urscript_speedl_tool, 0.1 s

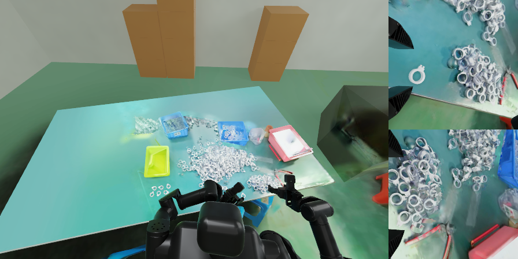R 543 1069 432, -2 74 67, 100 0 2, 94. L 308 1144 400, 60 70 37, 53 0 -85, 55. Camera 1196, 0 75 66, 100 0 0

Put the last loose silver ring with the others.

speedl(in_tool([0.000, 0.000, 0.000, 0.00, 0.00, 0.00]), a=5) # right
rq_move(0) # right
speedl(in_tool([0.030, 0.029, 0.034, -0.03, 0.01, 0.00]), a=5) # left
rq_move(105) # left
